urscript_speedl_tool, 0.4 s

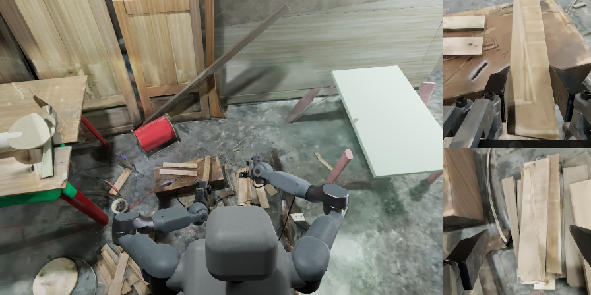R 136 1416 686, -19 91 35, 98 18 8, 77. L -106 1431 656, 6 58 81, 100 -2 -6, 35. Camera 1604, -1 85 53, 100 1 0

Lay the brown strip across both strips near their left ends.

speedl(in_tool([-0.040, 0.064, 0.030, 0.13, 0.00, -0.04]), a=5) # right
rq_move(60) # right
speedl(in_tool([0.002, -0.110, 0.024, -0.04, 0.00, 0.00]), a=5) # left
rq_move(255) # left
